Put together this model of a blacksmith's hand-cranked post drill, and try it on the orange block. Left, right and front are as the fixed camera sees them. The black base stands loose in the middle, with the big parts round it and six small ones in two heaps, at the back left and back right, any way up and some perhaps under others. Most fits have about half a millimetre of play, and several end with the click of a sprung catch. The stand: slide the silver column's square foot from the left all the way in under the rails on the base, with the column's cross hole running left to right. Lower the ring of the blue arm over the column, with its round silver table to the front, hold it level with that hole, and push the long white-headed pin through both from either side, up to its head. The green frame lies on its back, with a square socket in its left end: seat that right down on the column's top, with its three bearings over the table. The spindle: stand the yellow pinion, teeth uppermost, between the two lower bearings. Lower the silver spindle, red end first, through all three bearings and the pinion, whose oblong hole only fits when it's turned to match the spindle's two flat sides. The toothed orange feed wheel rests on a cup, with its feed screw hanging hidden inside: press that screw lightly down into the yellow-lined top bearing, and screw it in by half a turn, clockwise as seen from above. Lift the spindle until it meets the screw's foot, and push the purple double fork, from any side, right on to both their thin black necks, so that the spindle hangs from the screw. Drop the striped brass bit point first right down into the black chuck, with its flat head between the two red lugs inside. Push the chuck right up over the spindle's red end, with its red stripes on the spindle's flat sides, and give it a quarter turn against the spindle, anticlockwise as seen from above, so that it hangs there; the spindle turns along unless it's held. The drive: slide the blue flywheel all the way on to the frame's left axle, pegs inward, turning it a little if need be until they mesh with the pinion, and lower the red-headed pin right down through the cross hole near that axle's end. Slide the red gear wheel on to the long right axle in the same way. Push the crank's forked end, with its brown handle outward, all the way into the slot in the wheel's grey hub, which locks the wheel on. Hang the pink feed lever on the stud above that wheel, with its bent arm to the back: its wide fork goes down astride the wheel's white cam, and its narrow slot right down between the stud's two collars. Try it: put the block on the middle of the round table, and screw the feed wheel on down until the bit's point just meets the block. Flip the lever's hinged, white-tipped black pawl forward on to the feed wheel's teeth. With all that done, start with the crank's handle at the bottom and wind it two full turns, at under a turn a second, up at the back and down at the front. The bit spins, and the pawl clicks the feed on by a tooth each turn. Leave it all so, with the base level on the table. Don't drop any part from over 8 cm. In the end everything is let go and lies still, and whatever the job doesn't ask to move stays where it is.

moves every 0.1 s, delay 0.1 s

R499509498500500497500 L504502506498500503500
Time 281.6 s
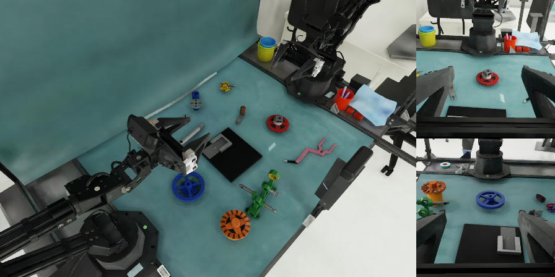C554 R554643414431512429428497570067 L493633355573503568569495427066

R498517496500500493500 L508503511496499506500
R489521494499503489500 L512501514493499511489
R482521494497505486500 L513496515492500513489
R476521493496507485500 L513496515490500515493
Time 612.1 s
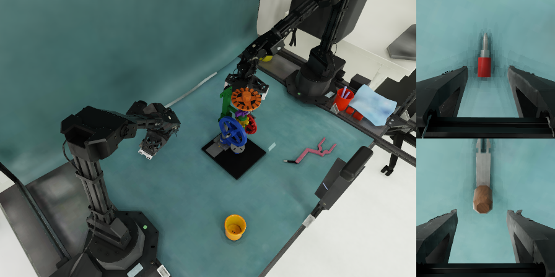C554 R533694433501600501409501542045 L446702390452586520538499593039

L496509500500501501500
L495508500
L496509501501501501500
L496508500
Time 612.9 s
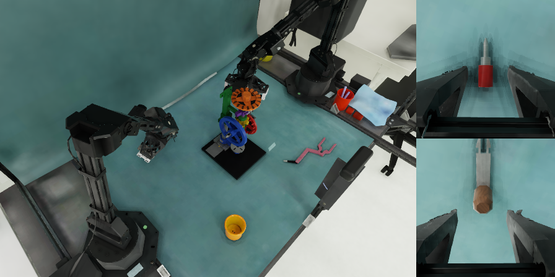C554 R533694433501600501409501542045 L444706390451584522540499592039

L498504498
L498503498
L499503499
L500502500
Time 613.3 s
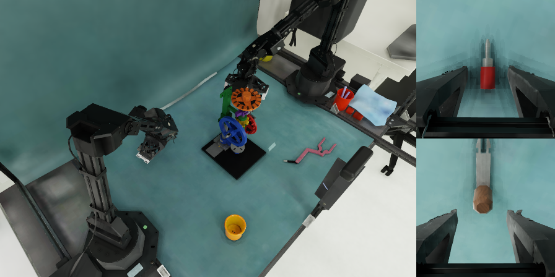C554 R533694433501600501409501542045 L444707390451584522540499592039

L500502500
L499502500
L500502500
L500500500
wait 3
L500501499500500500462
L500500499500500500462
L500500500500500500476
L501500500500500500488
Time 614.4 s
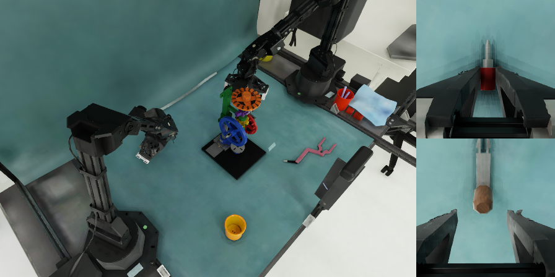C554 R533694433501600501409501542045 L443707389451584522540500592013

L502500500500501500488
L501500500500500500488
L503486503501501499490
L505471506502501498490
L504471507503500498490
L506465506505498496490
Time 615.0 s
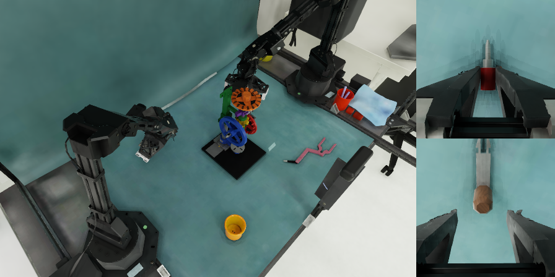C554 R533694433501600501409501542045 L444702390452585522540499592013

L508459503505498494490
L508461503505498494490
L513462500506497489490
L519461498508495484490
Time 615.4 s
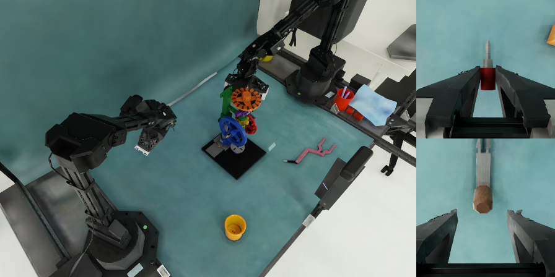C554 R533694433501600501409501542045 L447692389458588523537494593013

L515469500507496488490
L515474498507496488490
L519475496507496485490
L524474494508495481490
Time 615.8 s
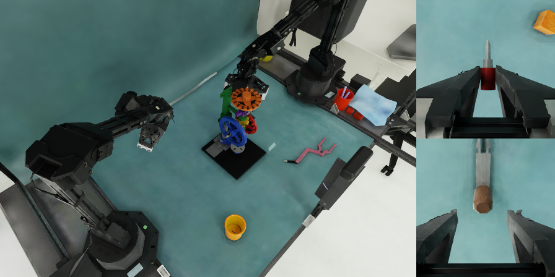C554 R533694433501600501409501542045 L452684387471592527528481594013

L525477491507495480490
L526478490507495480490
L527478491507495480490
L528478491506495480490
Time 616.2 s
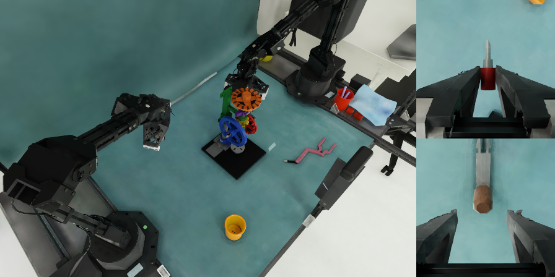C554 R533694433501600501409501542045 L461677384492594533514469594013

L530479491506495479490
L531479491505496479490
L531479491505496479490
L530479491504495479490
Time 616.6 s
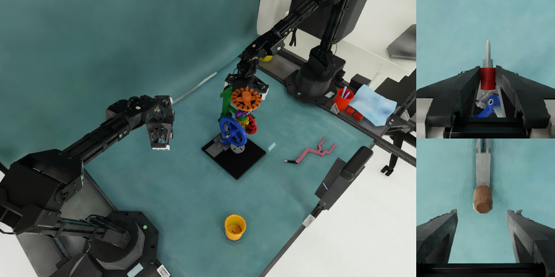C554 R533694433501600501409501542045 L470671381513592538498462592013

L530480491503495479490
L531480492503495478490
L532481491502495478490
L532480490501495478490
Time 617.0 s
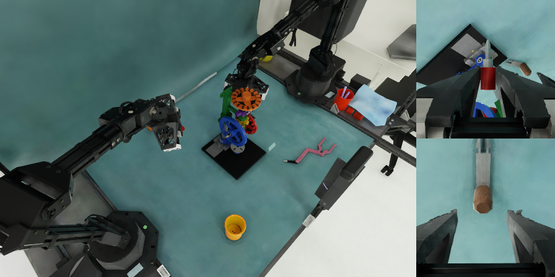C554 R533694433501600501409501542045 L479666378530586542483462591013

L533480490500496478490
L533480491499496478490
L534481491498495478490
L535483491496495479490
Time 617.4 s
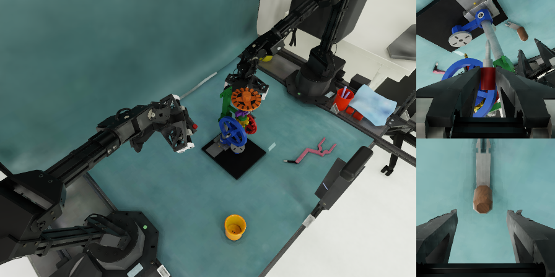C554 R533694433501600501409501542045 L491660375550575544466470589013

L536485491495496479490
R501508501500501499500 L538481493495496479490
R501515501 L537479495495496479490
R502514501500502499500 L527484497497498485490
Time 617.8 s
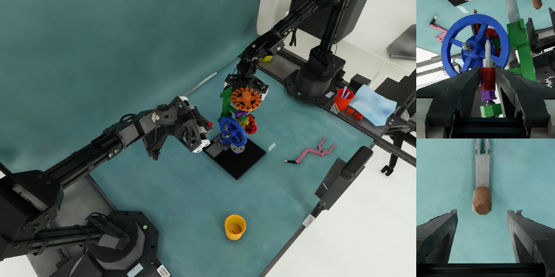C554 R532696432500600500409500542045 L503654372564563543456485588013

R504515502 L524489500497498488490
R505516503 L524490503497498490490
R505516503 L525490503498499490490
R505512503 L519490503499500493490
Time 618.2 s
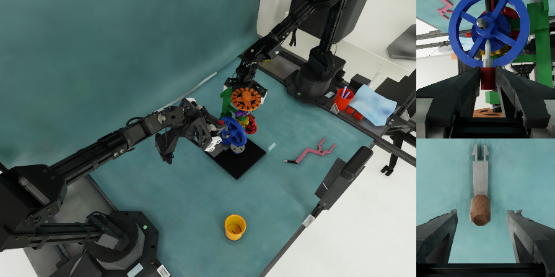C554 R532699432500600500409500543045 L509653371570558542452494588013

R504510502 L513495505499499496490
R504509502 L510499506
R504509502 L509501506
R505508502 L509500505
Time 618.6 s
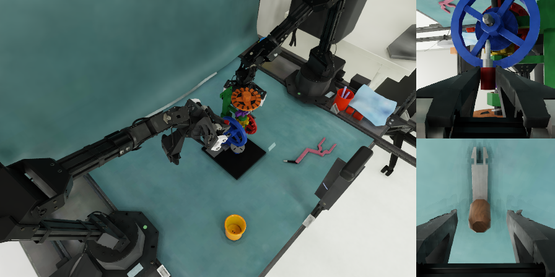C554 R532702432500600500410500543045 L512655373571557542451497587013

R505509503 L508500505500500498490
R504508502 L508501505
R504508502 L508500504499500499490
R505507503 L506497504
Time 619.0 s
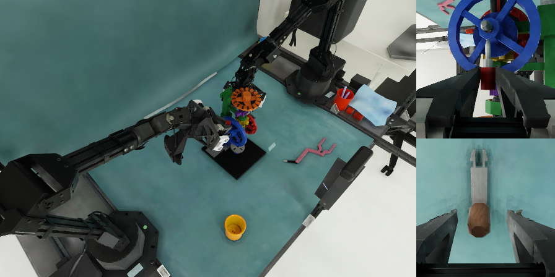C554 R532703432500600500410500543045 L513657374571557541451498587013

R505505503 L505495503
R505504503501500499463 L505493502
R505504503501500499463 L506493501
R505504503500500499477 L505492501
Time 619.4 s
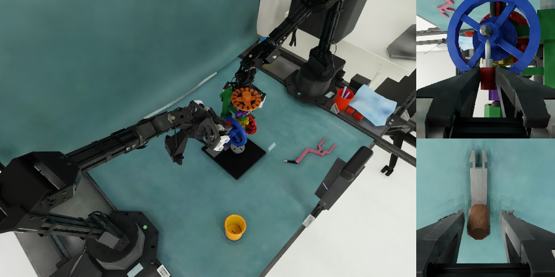C554 R532704432500600500410500543026 L513657374571558541451499587013

R504503502500501499489 L505493501
R503503501500500499489 L504494501
R503503501500500499489 L503497501
R504503501
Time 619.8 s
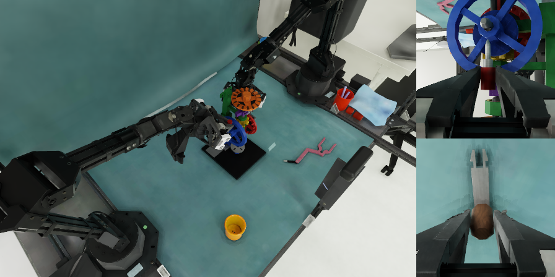C554 R532704432500600500410500543020 L515656374571557541451499587013

R503503501
R504503501
R504503502
R504503501
R503502501
R503502501
R503503501
R503503501 L499502499502500500490
R503503501 L499505498503500500490
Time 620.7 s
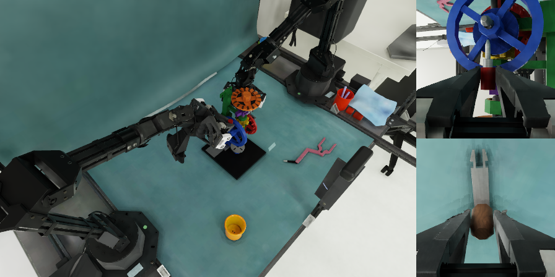C554 R532704432500600500410500543020 L515656375572556542451498587013

R504503501 L499506497
R503503501 L498506496
R504503502 L498506496
R504503502 L497505496
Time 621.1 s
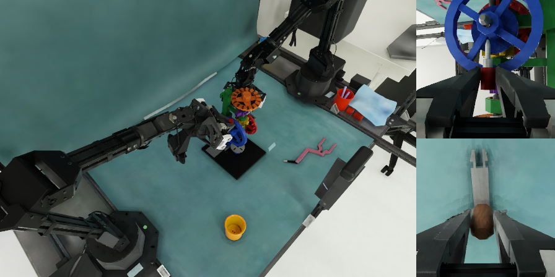C554 R532704432500600500410500543020 L515656375572554543451496587013

R503502502 L498505496
R503503502 L498504497
R503503501 L498503497
R503503501 L499501498
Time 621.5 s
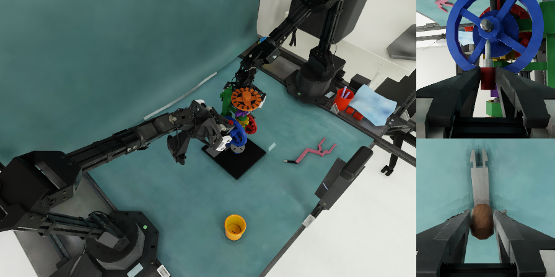C554 R532704432500600500410500543020 L515657374572555543451496587013

R504503501
R504503502
R503503501
R503503501
R503503501 L499503501
R503502501 L498506502
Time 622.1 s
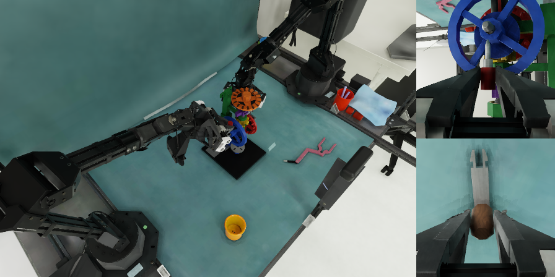C554 R532704432500600500410500543020 L515657374572555543451496587013

R503503501 L498507503
R503502501 L498510504500499501490
R504503502 L498509505
R504503502 L498510504
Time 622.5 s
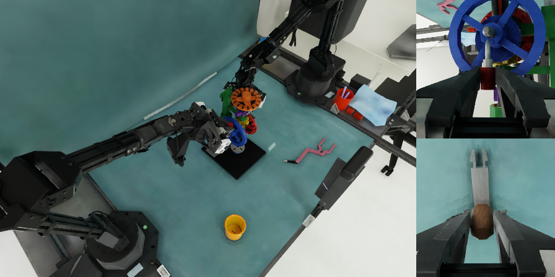C554 R532704432500600500410500543020 L515659374572555543452494588013

R504503501 L498510503
R504503501 L498511503
R503503501 L498512503
R503503502 L498512503
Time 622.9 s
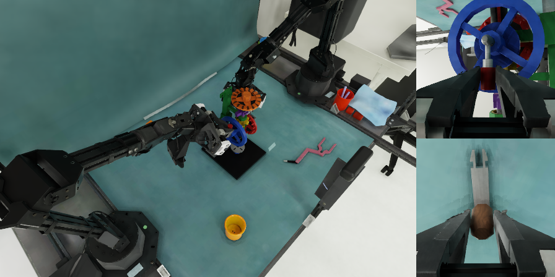C554 R532704432500600500410500543020 L515661374572555543452494588013

R503503501 L499511502
R504503501 L498511502497499500490
R503502501 L499511502497499499490
R504503502 L499508501
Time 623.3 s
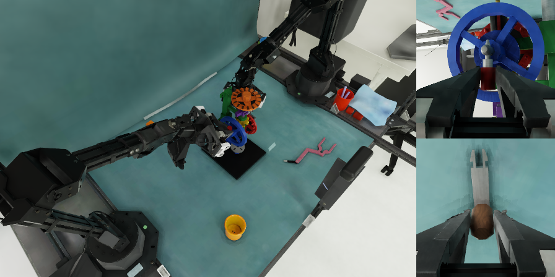C554 R532704432500600500410500543020 L515663374572555543452494588013

R504503501 L499504500
R503503502 L500504499
R503503502 L500504499
R503502501 L499503500
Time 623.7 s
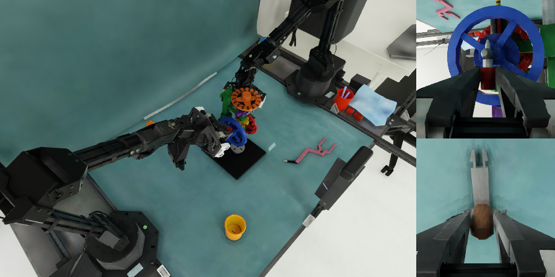C554 R532704432500600500410500543020 L515663374572554543451495587013

R503503501 L499503500
R503503501 L499503500
R504503502 L499504500
R504503502 L500503500
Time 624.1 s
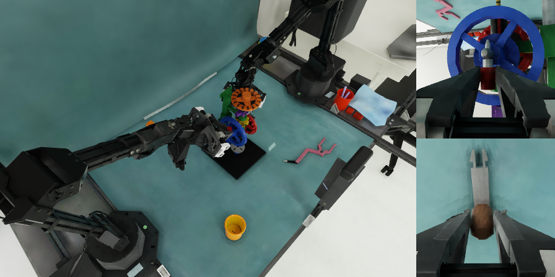C554 R532704432500600500410500543020 L515663374572555543451496587013

R503503501 L500503500
R503503501 L500503500
R504503501 L500503500
R503502501 L500500500
R503503501
R503503501 L501499500
R504503502 L501498501
R504503502 L501497501
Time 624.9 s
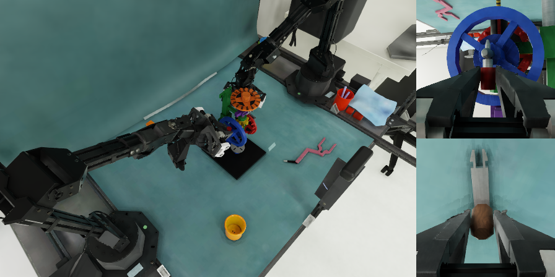C554 R532704432500600500410500543020 L514663374572555543450497587013

R504503501 L501497501
R503503501 L501497501
R503503501 L501498501
R503503501 L502497500
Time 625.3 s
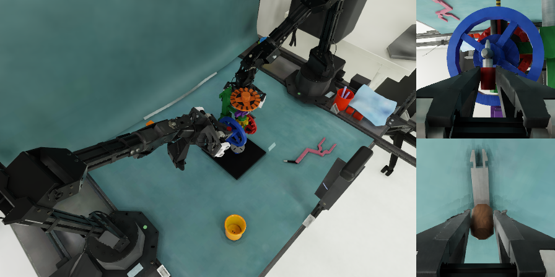C554 R532704432500600500410500543020 L514663374571556543450497587013

R500489499500500500490 L501497500501501499514
R495475496498501502490 L501497501501500499513
R494474496498501502490 L501498501500500499510
R494477495498497506490 L500498501
R499483497499494508490 L500498502
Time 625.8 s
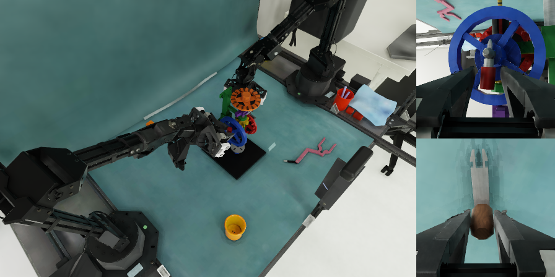C554 R532699432500600499410500543020 L515663374572555542451497587025

R499484497498491511490 L490492498
R501487496498489512490 L480486494500498500500
R500487495497489514490 L472483491501499502500
R499488494497488515490 L469486490502501505500
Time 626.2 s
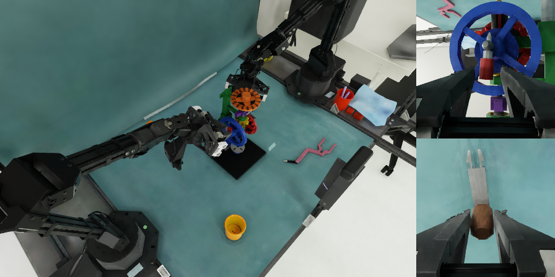C554 R532695432489599497407491536020 L511660373572555542451498587025

R499488494497488515490 L470494499504503512524
R500489495497488515490 L471501508505505518524
R500489494497488515490 L474505514506506521513
R499488494497489515490 L475505516506506521500
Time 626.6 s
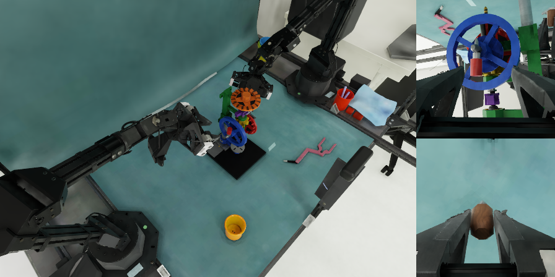C554 R531692431471595491406474523020 L500659373563566541457486589047

R500488493497489515490 L478508516504506521500
R501488492497488515490 L479509516504506522500
R501487491497488515490 L481510514504506522500
R500487492497488515490 L483510514504507522500
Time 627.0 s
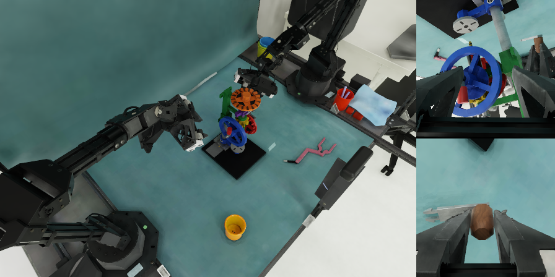C554 R531688429457588483410458512020 L493663377548579539470473591047

R501487492497489515490 L484510513503507522500
R501487491497489515490 L485509514503507522500
R501486490497489515490 L485508514503507522500
R502487490497489515490 L485508514503507522500
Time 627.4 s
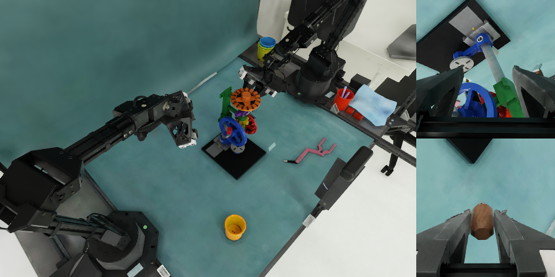C554 R530683427444579474418443503020 L487667381528588538485465593047

R502486490497489515490 L484509514503506523500
R502486489497489515490 L485509514504507523500
R502485489497490515490 L485508514504507523500
R503484488497490515490 L486507514504507522500
